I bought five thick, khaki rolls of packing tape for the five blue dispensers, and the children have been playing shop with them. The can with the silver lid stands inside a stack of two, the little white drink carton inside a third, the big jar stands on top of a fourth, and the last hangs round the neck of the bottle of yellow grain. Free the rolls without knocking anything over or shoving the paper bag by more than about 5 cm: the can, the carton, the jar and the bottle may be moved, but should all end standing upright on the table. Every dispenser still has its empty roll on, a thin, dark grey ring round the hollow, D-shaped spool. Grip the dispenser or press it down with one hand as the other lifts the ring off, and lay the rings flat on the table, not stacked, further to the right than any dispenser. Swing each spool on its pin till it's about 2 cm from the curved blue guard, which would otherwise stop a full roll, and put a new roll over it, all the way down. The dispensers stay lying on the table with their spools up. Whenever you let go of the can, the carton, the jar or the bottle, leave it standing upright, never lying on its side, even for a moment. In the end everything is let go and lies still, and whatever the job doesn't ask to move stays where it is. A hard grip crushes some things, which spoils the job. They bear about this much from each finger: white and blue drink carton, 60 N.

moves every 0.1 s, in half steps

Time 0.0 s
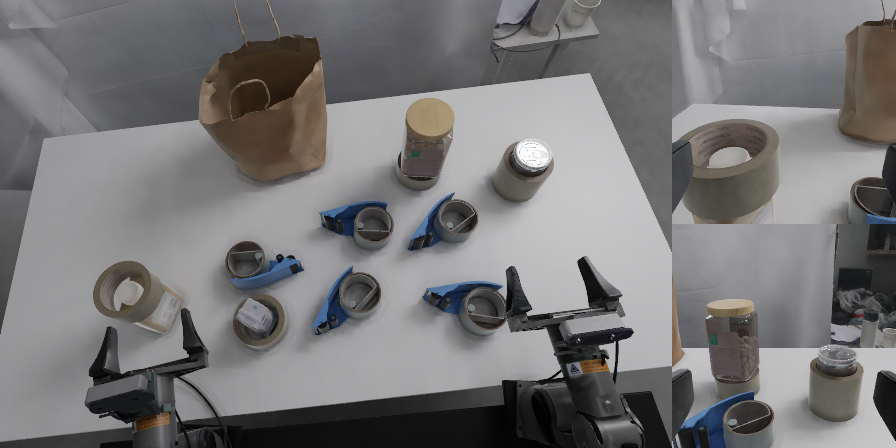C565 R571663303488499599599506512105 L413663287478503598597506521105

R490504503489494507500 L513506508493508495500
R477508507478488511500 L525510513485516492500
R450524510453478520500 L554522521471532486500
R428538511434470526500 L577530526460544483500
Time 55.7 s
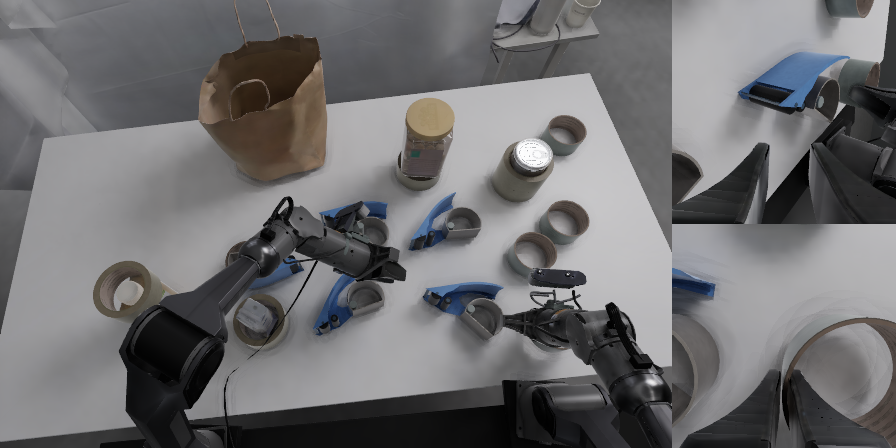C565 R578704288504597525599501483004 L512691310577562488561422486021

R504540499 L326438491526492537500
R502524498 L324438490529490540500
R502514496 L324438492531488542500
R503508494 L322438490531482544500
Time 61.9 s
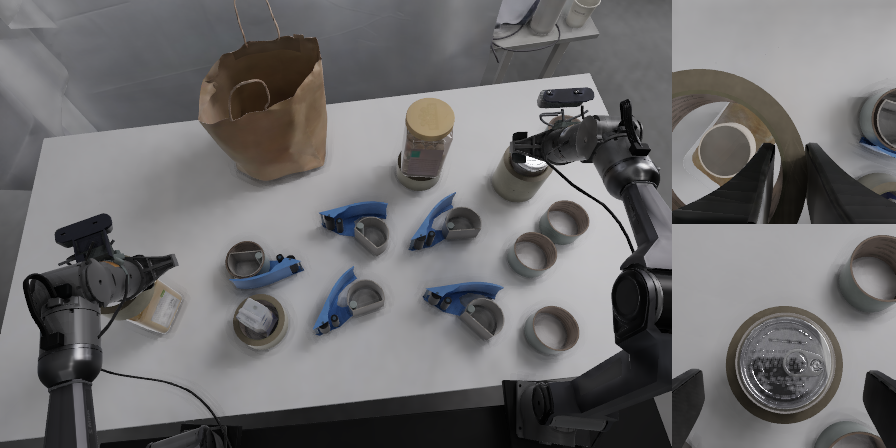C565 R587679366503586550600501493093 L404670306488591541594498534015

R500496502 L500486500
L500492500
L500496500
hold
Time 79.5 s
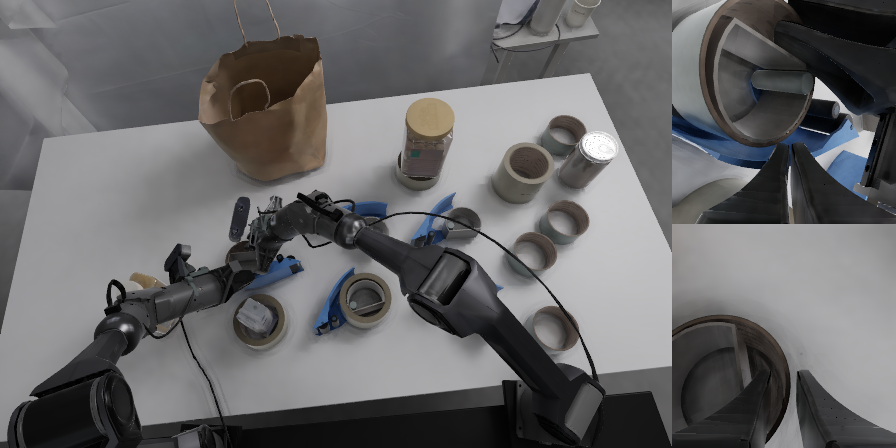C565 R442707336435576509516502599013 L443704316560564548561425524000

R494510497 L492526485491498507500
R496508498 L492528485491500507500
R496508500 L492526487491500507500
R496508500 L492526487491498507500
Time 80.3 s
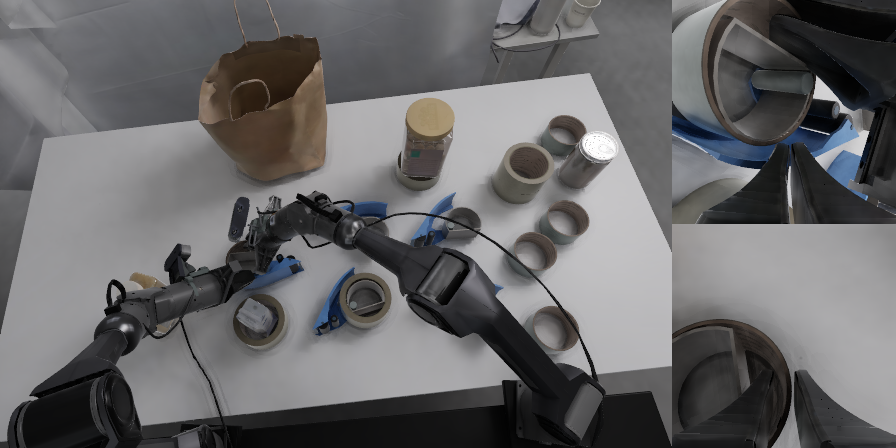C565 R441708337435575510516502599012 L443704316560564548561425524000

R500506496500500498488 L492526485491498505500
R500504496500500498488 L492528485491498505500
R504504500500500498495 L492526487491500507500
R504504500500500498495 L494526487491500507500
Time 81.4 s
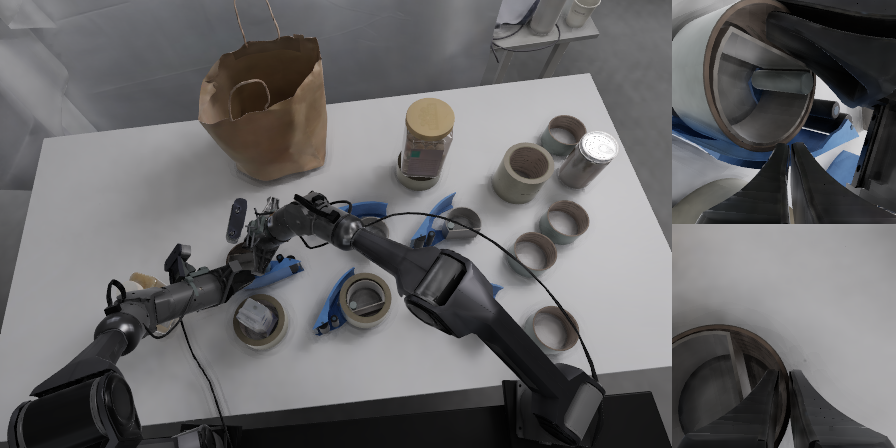C565 R440708336436576509515501599006 L443704316560564548561425524000

R502488531 L492526485491500507500
R506490535 L492526487491498507500
R508488533 L492528485491498507500
R508488531 L492528485491498507500
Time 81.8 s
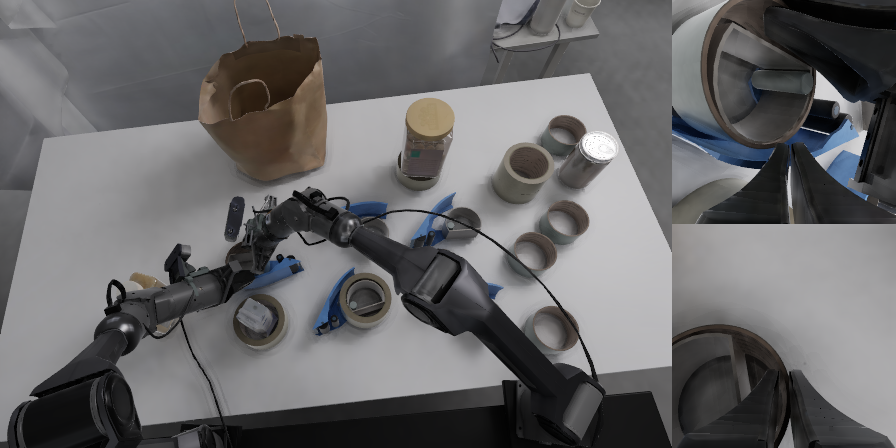C565 R440708337436577507513502599006 L443704316560564548561425524000

R507488525503504504495 L492526487491500507500
R507488521503504504495 L492526487491500507500
R507490521503506504495 L492526487491498507500
R507490521501506504495 L494528483491498507500
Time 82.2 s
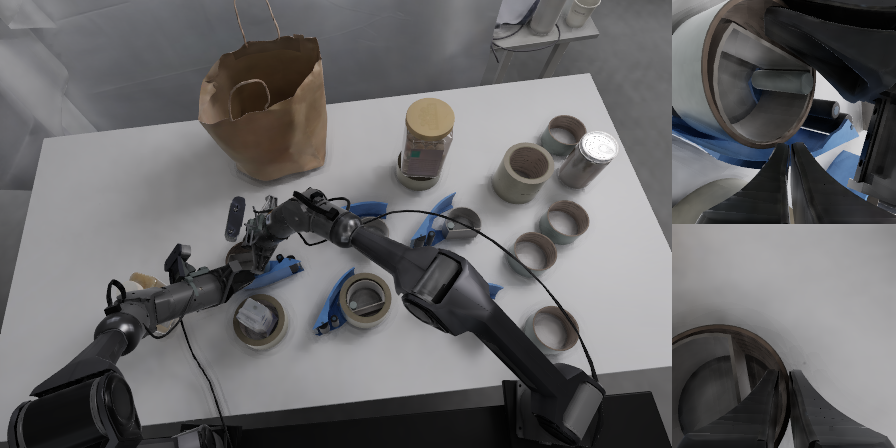C565 R440708337436576507514503599006 L443704316560564548561425524000

R507488523 L492528485491500507500
R507488523 L492526487491500507500
R507490521 L492526487491498507500
R507488521 L492528485491498507500
R507490521 L494528483491500507500
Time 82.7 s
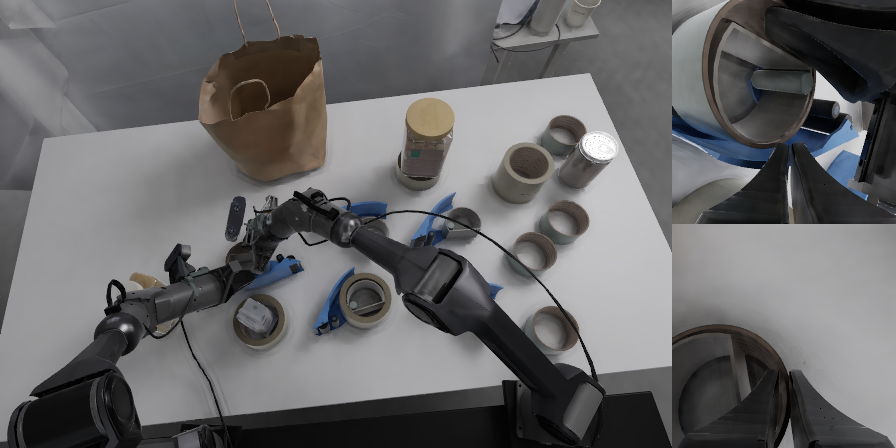C565 R440708337436576507514503599006 L443704316560564548561425524000

R506490521 L492526485491500507500
R506490519 L492526487491500507500
R506490519 L492526487491498507500
R502492514 L492528485491498507500
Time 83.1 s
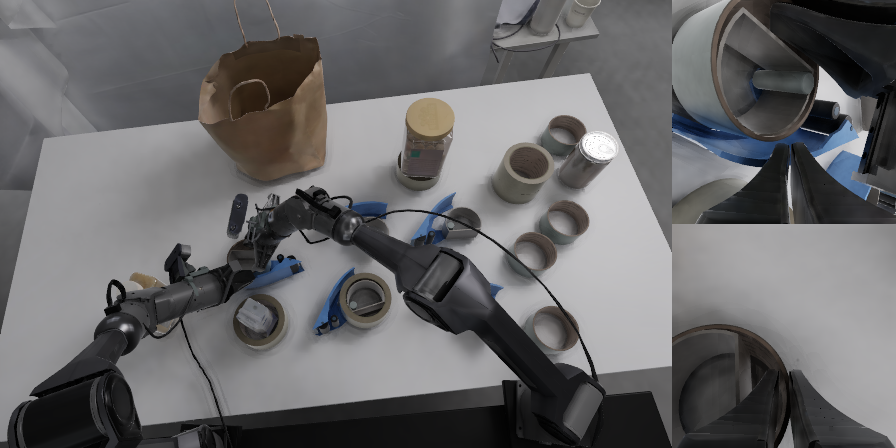C565 R441708338435576507515504599006 L443704316560564548561425524000

R499492508 L492528485491500507500
R499492508 L492526485491500507500
R499492508 L492526485493500507500
R499492508 L492526485491500507500
R499492508 L492526485493500507500
R499492506 L492526485493500507500
R499492506 L492526485491500507500
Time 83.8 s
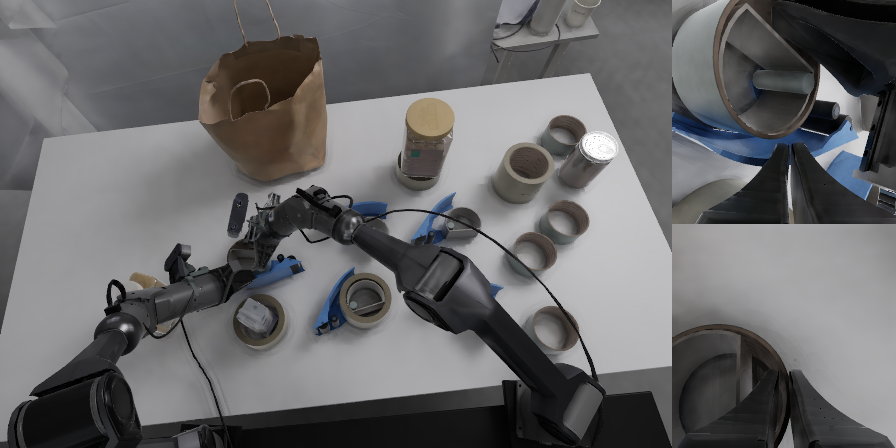C565 R441708338435576508516503599006 L443704316560564548561424524000

R500494504 L492526485491500507500
R498496500 L492526487493498507500
L492526487493500507500
R498498498 L492526487493500507500
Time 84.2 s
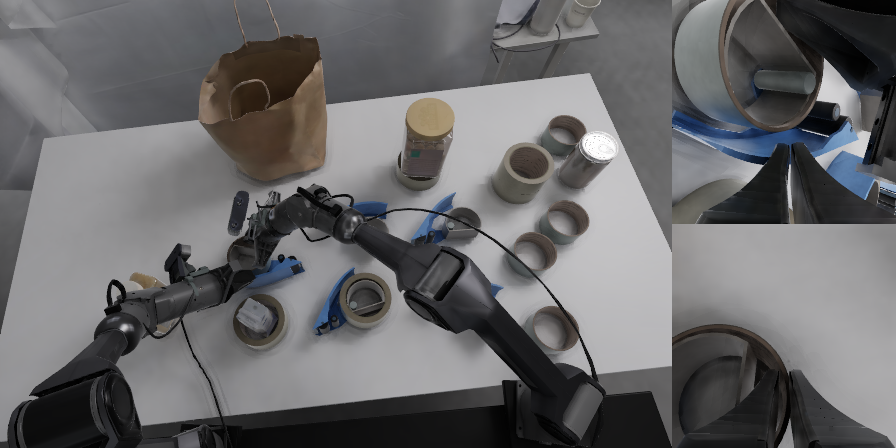C565 R441707339435575509516503599006 L443704316560564548561424524000

R499498496 L492526487493500507500
R499498494 L492524487493500507500
R499500494 L492524487493500507500
R499500494 L492526487493500507500
R499500494 L492526487493500507500
R499500494 L492524487493500507500
R500500500 L492524487493500507500
R503500506 L492524487493500507500
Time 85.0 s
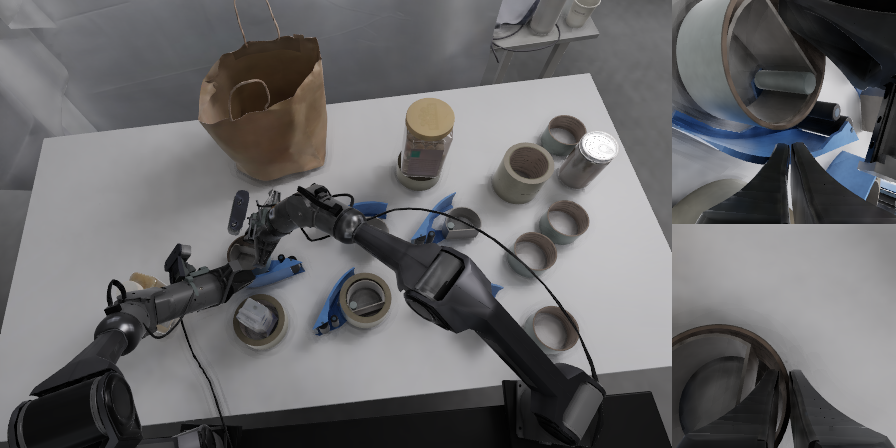C565 R441707340435575509516502599006 L443704316560564548561424524000

R505500511 L492526487493500507500
R506504513 L492526487493500507500
R505508509 L492526485493500507500
R502512500 L492526487493500507500
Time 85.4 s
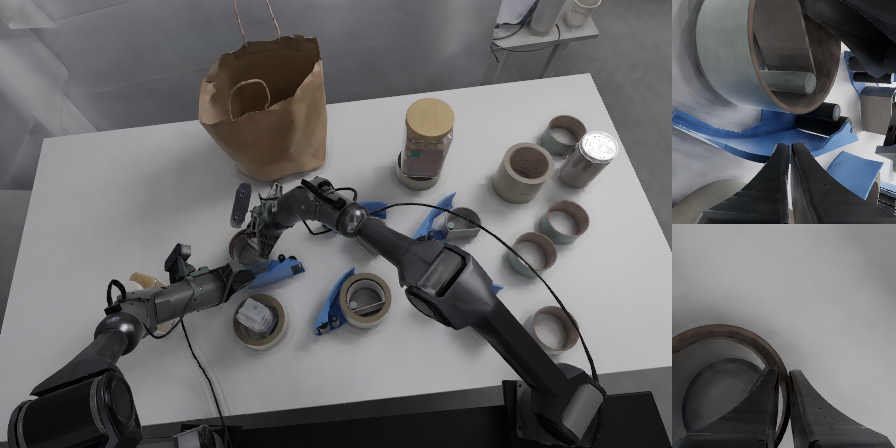C565 R442705343434575510517501599006 L443704316560564548561424524000

R494514483 L492524485491500507500
R488514466 L492526485491500507500
R488516466 L492524487491498507500
R488512468 L492524487493500507500
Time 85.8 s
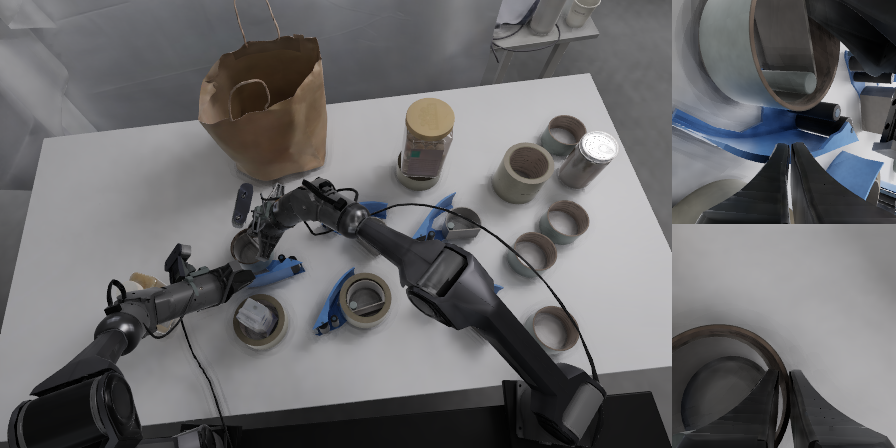C565 R443706343435575511517501598006 L443704316560564548561424524000

R487510472 L492524487493500507500
R487508472 L492526485493500507500
R487508472 L492526487491500507500
R487508472 L492524487493500507500
R489508474 L492524487493500507500
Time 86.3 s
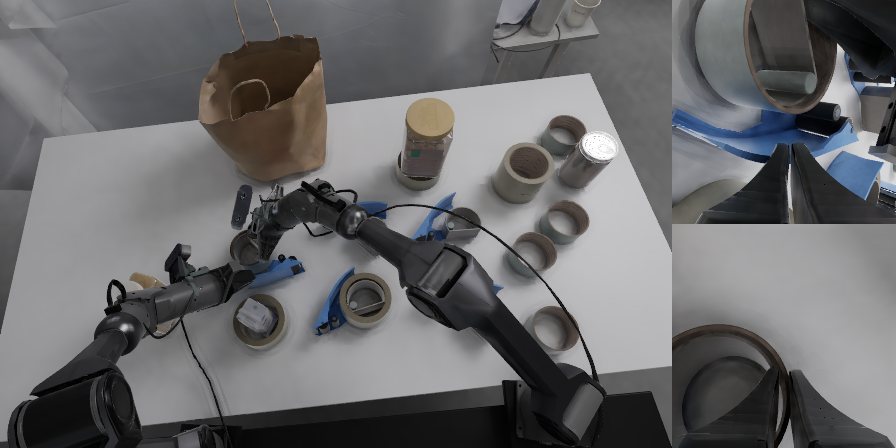C565 R442706342435575511517500599006 L443704316560564548561424524000

R491508479 L492524487491500507500
R494506485 L492524487491500507500
R497504492 L492524487493498507500
R501504494 L492524487493500507500
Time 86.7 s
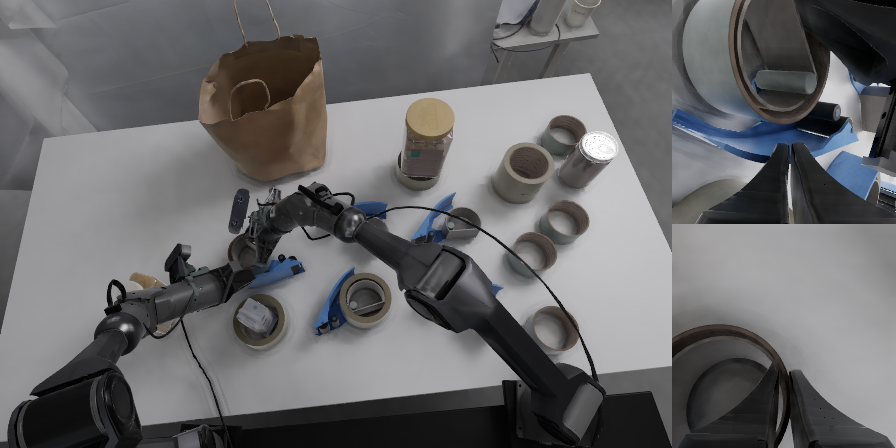C565 R441706340435575510516501599006 L443704316560564548561424524000

R501504494 L492526487493500507500
R501504494 L492524487493500507500
R500504496 L492524487493500507500
R500504496 L492524487493500507500
R500504496 L492524487493500507500
R500504496 L492524487491500507500
L492526487491500507500
L492524487493498507500
L492524487493500507500
L492524487493500507500
R502490500 L492524487493500507500
R502480500 L492524487493500507500
R502462500 L492524487493500507500
R502442500 L492526487493500507500
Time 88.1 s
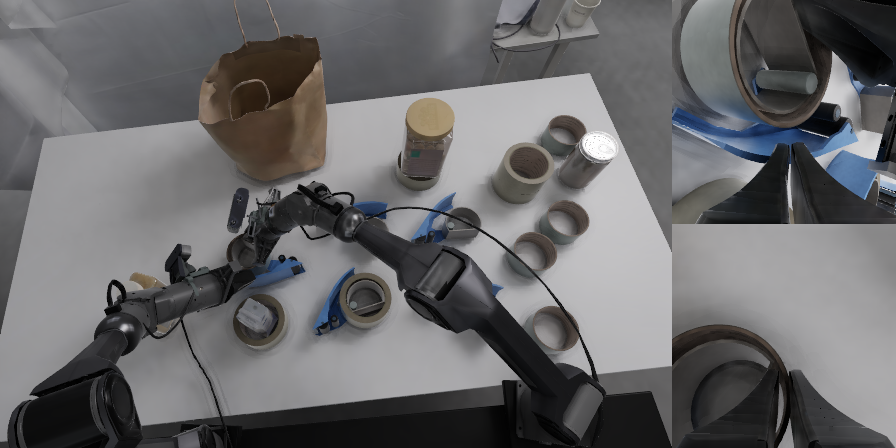C565 R441705340435575509517503599006 L444704316560564548561424524000

R502432500 L492526487493498507500
R502428502 L490524487493498507500
R501420506506498501495 L490526487493498507500
R501414506506500503495 L489526489493498507500
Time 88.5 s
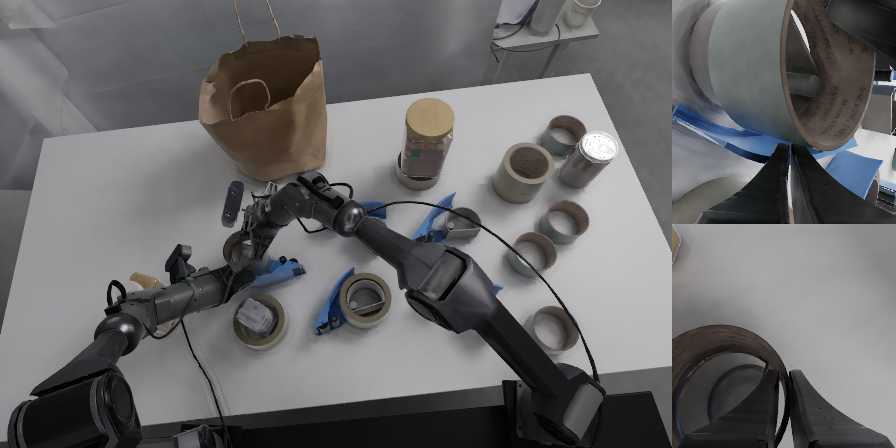C565 R441697339436577507515504599006 L444704316561563548561424524000

R509420511508500501495 L489526489493498507500
R516434516508502499495 L489524489493498507500
R551438530511504493495 L489524489493498509500
R583440544514506488495 L489524489493498509500
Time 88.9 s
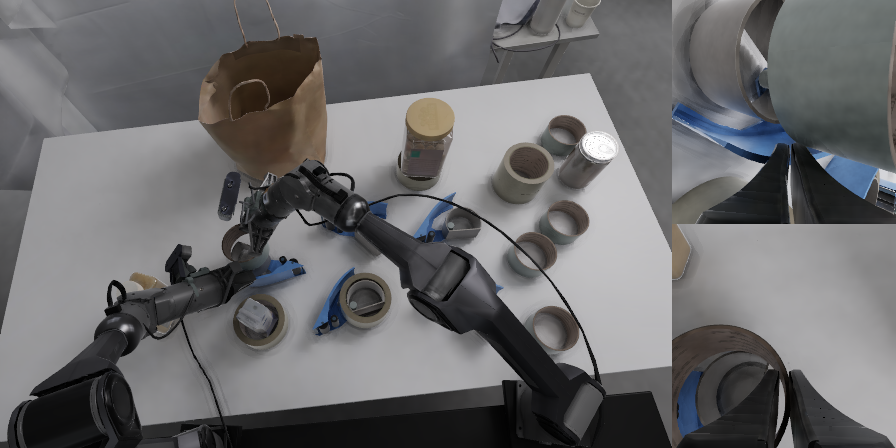C565 R445689339439579508515502599006 L444704315561563548561424524000

R625440562514512484495 L493510495493498507500
R653442583518518482495 L496496501493498507500
R667444597518526486495 L492472497493500509500
R667444603517530490495 L487450490495500507500
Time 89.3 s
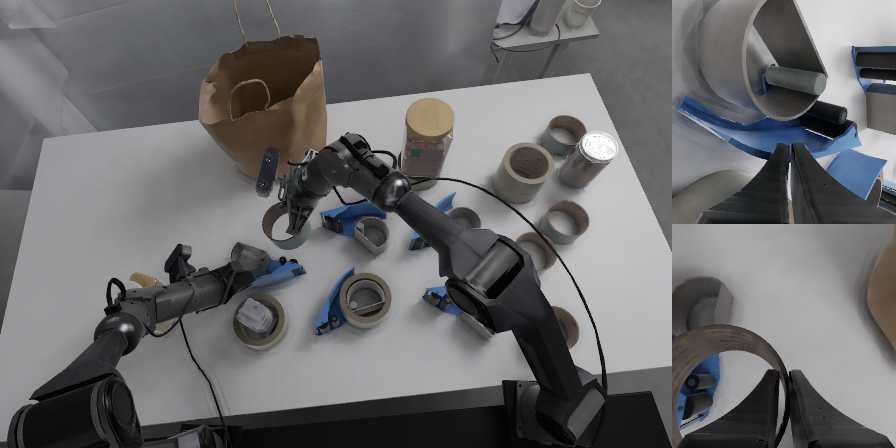C565 R468681347448584515524497597006 L443704314558568545563428528000

R657442614516540498495 L478430485
R650438623517548506495 L478414485
R638434638516560518495 L490422481507510507500
R629432649515568526495 L505438474508518515500
